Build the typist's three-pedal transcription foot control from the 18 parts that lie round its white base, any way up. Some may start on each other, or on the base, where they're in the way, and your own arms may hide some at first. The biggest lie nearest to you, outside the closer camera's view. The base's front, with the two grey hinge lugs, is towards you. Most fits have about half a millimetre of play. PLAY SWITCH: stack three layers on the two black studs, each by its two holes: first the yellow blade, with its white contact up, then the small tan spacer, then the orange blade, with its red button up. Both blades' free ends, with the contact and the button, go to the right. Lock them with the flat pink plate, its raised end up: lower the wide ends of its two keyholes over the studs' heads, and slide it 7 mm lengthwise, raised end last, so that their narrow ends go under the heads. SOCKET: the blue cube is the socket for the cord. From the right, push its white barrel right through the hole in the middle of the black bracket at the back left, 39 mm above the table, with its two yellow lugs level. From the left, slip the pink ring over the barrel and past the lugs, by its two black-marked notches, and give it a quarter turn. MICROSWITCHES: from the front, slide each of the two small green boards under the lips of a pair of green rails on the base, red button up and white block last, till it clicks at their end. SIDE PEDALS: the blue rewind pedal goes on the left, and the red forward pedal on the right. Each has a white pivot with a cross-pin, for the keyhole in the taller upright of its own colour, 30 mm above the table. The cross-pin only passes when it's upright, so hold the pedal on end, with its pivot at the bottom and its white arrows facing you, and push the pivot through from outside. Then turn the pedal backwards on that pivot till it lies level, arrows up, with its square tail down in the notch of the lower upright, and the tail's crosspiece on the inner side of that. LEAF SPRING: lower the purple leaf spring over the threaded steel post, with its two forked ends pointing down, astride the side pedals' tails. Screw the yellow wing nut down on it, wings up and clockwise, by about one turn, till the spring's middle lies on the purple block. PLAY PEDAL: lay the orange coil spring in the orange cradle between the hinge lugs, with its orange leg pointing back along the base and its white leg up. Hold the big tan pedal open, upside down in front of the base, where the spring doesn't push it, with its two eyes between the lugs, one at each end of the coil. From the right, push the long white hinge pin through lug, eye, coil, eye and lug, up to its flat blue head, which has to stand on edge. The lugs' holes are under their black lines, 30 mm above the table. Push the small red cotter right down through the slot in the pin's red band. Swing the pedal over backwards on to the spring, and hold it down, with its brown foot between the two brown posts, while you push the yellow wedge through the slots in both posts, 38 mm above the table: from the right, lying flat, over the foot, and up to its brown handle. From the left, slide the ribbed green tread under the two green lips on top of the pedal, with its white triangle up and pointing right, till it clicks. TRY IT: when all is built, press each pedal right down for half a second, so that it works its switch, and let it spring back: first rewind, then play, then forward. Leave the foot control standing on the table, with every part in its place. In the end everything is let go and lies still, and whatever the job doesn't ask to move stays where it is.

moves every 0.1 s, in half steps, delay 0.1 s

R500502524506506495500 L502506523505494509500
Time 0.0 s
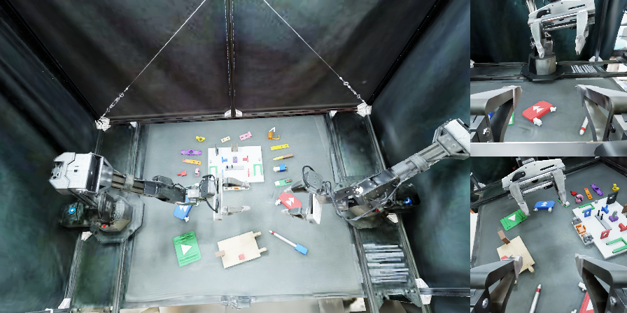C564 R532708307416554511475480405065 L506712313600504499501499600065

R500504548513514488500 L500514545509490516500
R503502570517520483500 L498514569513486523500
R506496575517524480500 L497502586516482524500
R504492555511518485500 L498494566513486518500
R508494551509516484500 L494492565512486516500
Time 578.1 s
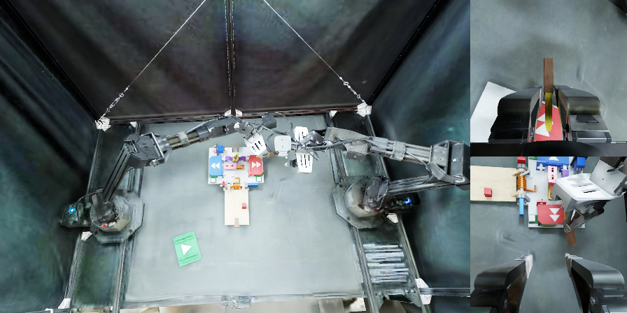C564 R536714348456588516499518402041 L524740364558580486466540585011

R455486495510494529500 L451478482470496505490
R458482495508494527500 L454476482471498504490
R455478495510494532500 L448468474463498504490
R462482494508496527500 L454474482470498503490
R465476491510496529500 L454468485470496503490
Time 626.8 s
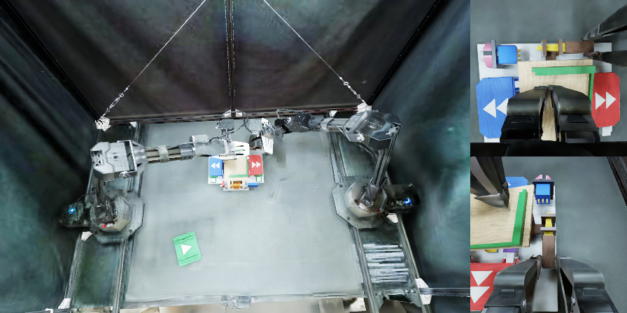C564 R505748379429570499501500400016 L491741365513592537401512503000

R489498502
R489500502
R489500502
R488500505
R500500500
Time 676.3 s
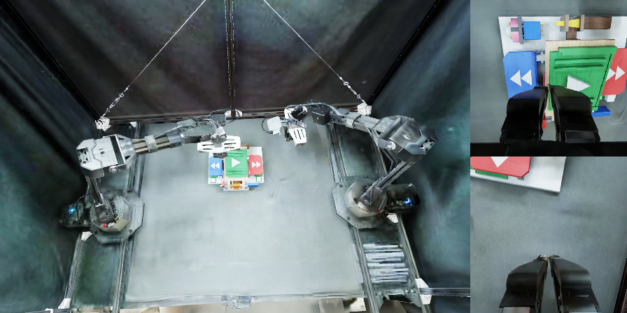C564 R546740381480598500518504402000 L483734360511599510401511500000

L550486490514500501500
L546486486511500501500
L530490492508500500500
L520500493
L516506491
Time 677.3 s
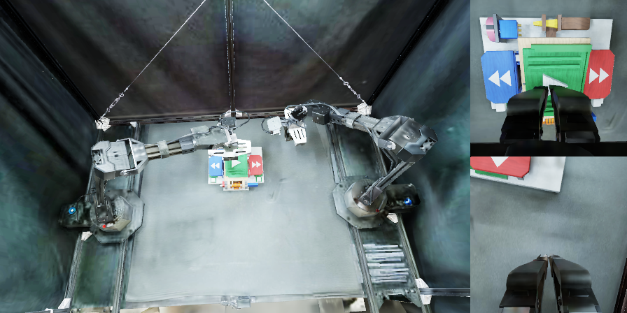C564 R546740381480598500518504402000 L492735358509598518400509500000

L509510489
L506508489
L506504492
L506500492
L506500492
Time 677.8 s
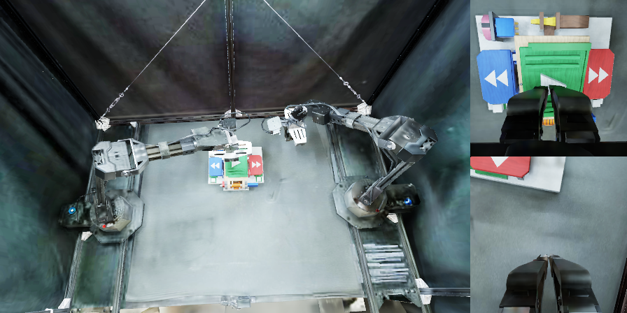C564 R546740381480598500518504402000 L492736358510598518400510500000

L506500492
L506500492
L506500492
L505498493
L503498497
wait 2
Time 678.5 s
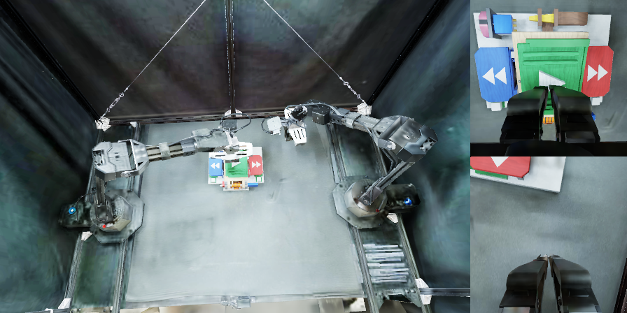C564 R546740381480598500518504402000 L493736357510598519400510500000

hold
L501508501501500501500
L500512503
L500516503
L499516501
L497514500
L497514500
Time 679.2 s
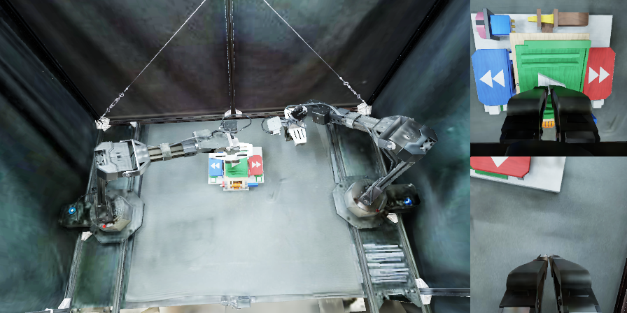C564 R546740381480598500518504402000 L493738357510598519400510500000

L497518497
L497518497
L496520496
L496524493
L495520491
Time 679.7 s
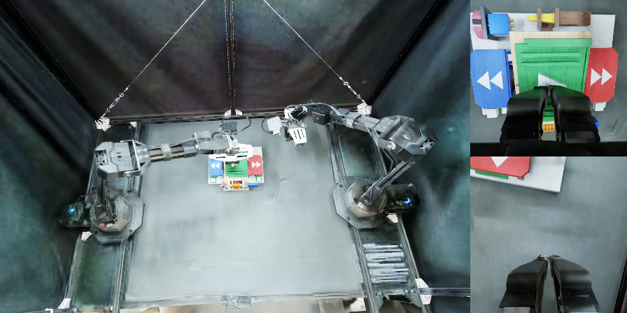C564 R546740381480598500518504402000 L493741357510597520401510500000

L496522493
L496526490
L495532488
L495536491
L495534491
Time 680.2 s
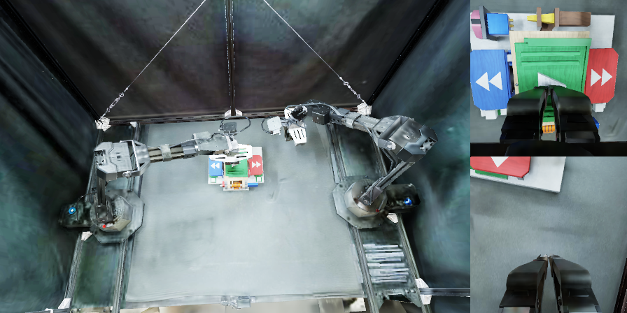C564 R546740381480598500518504402000 L493741357511597521401512500000

L496532490
L496532490496500504500
L495532491496500504500
L493532490497500505500
L493534490497500505500
L495532491497500505500
L493534490495500507500
L493534490496502504500
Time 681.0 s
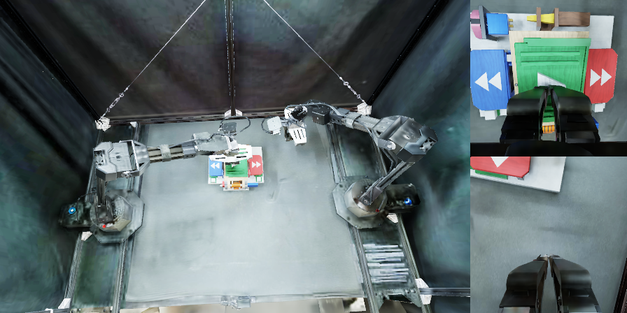C564 R546740381480598500518504402000 L493741357512597521401512500000

L495532491496502504500
L495532491497500505500
L495532491495500507500
L495532491495500507500
L493534490495500507500
L493512490494502508500
L495490488491502511500
R485500492499506499500 L482466495491502511500
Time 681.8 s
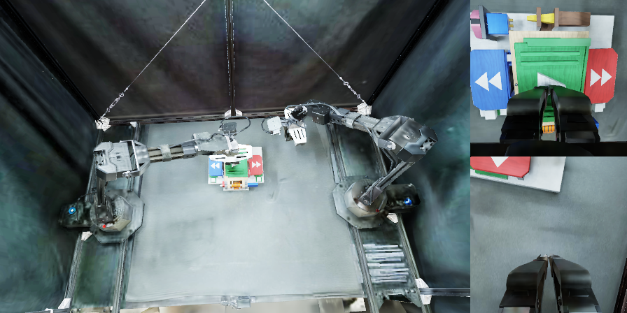C564 R546740381480598500518504402000 L493741357511597520401511500000

R470496487499512501500 L471444507493502507500
R461496484499510501500 L471436515
R447496477497512500500 L459430529499498499500
R438498470496516498500 L444434537499498499500
R433498464496518498500 L431442537
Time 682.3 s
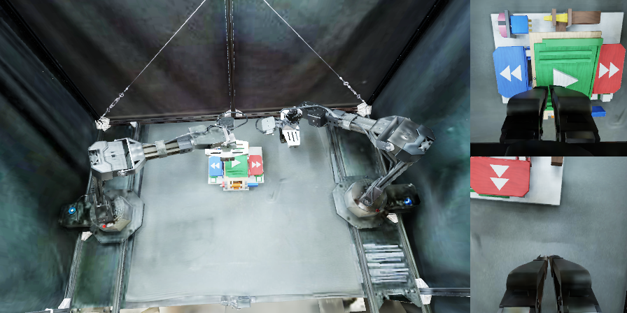C564 R539739378480598500507502400000 L487733357505599516400505501000

R430498458499516499500 L423450534496498501500
R432498456497518500500 L420456531
R433498452497518500500 L422458527496496501500
R442504456497516500500 L419460524497496503500
R449508457497512500500 L417462518494498503500
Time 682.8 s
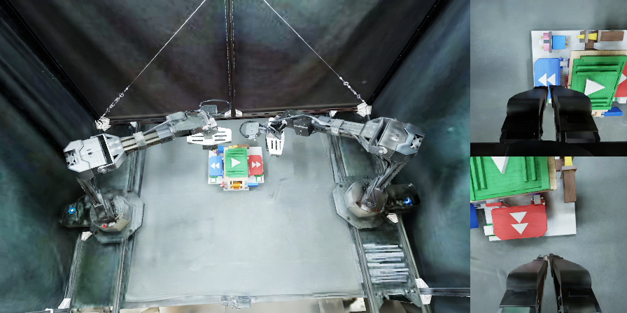C564 R525738368480598500491498400000 L471724364503599513400503500000

R453510462497512500500 L418464517
R466516471500506500500 L417466512496498501500
R477520483 L416468508494498503500
R485522489500502500500 L416470505494498503500
R491522492 L415474501493498501500
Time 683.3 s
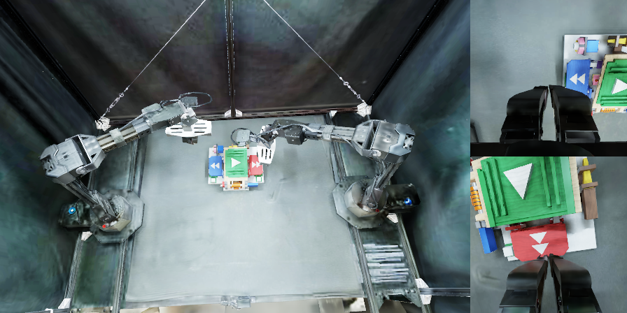C564 R517740361480598500485497401000 L454717366501599510400501500000

R495520491 L415476498493498501500
R496518493 L418478495493500501500
R499516493 L417480488493500501500
R502514493 L416482484493500501500
R502510493 L419484484493498501500
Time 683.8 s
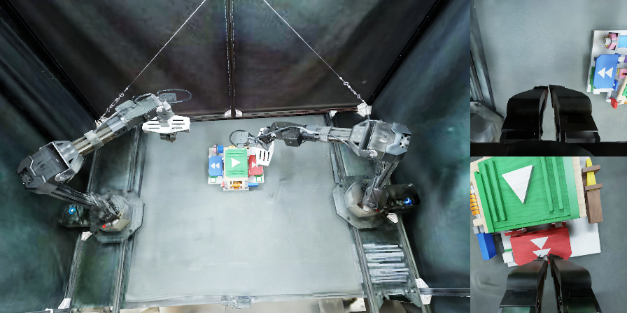C564 R516743360479598500484497401000 L436711365500600506400500500000

R503510495 L419494478492498500500
R503510495 L425500476492498500500
R503508495 L433504476492498500500
R502508493 L451506482494500500500
R502508496 L470518487
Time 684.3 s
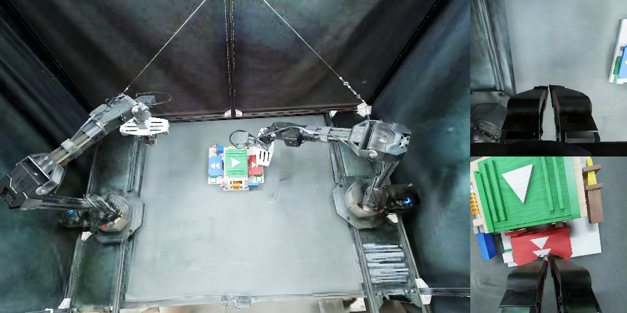C564 R516743360479598500484497401000 L421709361500600502400500500000

R502508496 L482528492
R503508495 L488530495
R502508496 L489528497
R502508496 L490524498
R503508495 L494522500
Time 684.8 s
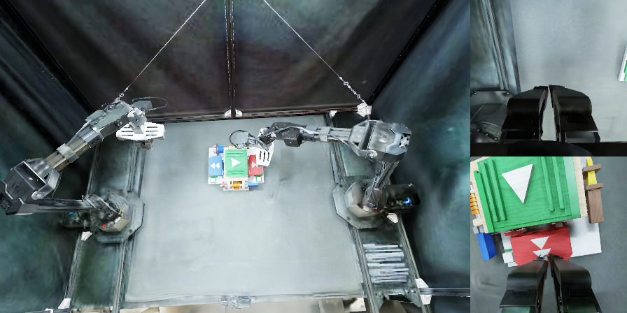C564 R516743360479598500484497401000 L417714359500600501400500500000

R502508496 L494520500
R503508495 L497522500
R502508496 L496520501
R503508495 L496516501
R502508496 L497512500
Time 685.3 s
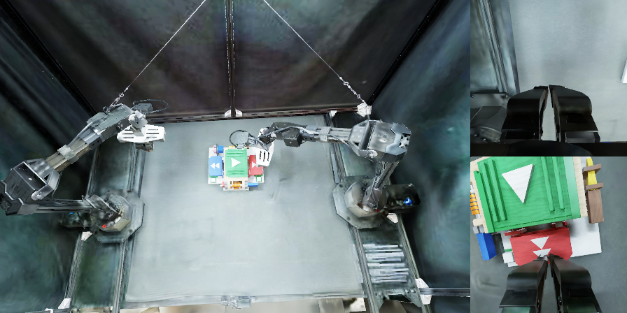C564 R516743360479598500484497401000 L417717359500600501400500500000

R502508496 L497508500
R503508495 L497506500
R503508495 L497506500
R503508495 L497506500
R502508496 L496506501
R503508495 L497506503
R503508495 L499506501
R503506497 L500504500
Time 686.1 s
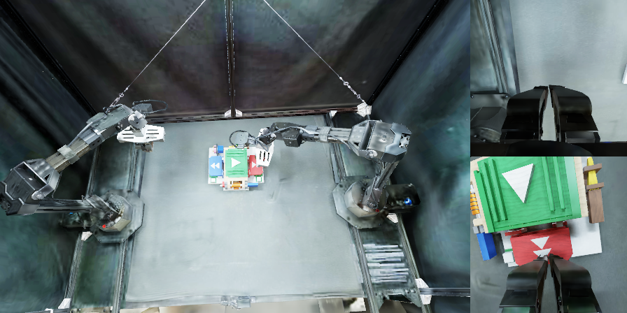C564 R516743360480598500484497401000 L416717359501600501400501500000

R503506497 L500504500
R500506497 L500504500
R502506496 L500504500
R500506497 L500504500
R500506497 L500504500
R500504497 L500504500
R500504497 L500504500
R500504497 L500504500
R500504497
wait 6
R501506501
R504512502
